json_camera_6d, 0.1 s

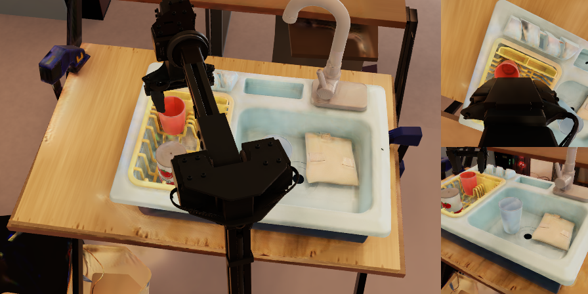R -59 -73 798, -2 57 82, 97 -20 17, 51. Camera 744, 0 -58 -82
{"arm": {"position": [-0.059, -0.073, 0.798], "rotation": [-0.256, -0.797, 0.547, 0.966, -0.197, 0.165], "gripper": 0.051}}

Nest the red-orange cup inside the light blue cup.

{"arm": {"position": [-0.069, -0.074, 0.800], "rotation": [-0.261, -0.796, 0.546, 0.965, -0.205, 0.162], "gripper": 0.052}}
